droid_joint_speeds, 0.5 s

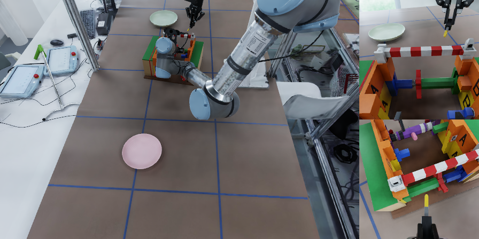R joints 32 -84 130 -75 108 15, 351 -231 213, 18 30 -94, 84 -54 -1, 15. L joints -38 -133 -71 -163 -133 4, 460 -21 165, -11 -75 -65, -99 16 -3, 76. Camera 377 1112 1026, 3 -58 -82, -100 -4 0

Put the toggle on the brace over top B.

[0.01, -0.04, -0.05, 0.22, 0.08, -0.19, 1.00, 0.00, 0.00, 0.00, 0.00, 0.00, 0.00, 0.14]
